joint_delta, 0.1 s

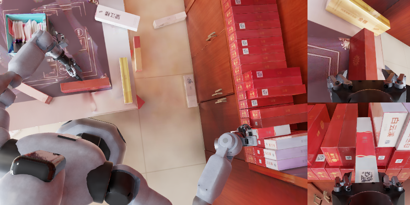R joints -109 26 78 94 112 -24 57, 314 -807 405, 27 -66 -70, -92 -38 0, 62. L joints 24 -65 15 -40 -3 28 84, 422 126 114, -32 -66 -68, -70 -32 64, 85. Camera 193 -145 1573, 13 -12 -98, 24 -96 15

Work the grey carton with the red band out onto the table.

R506450477415513502452501 L500500500500500500500499
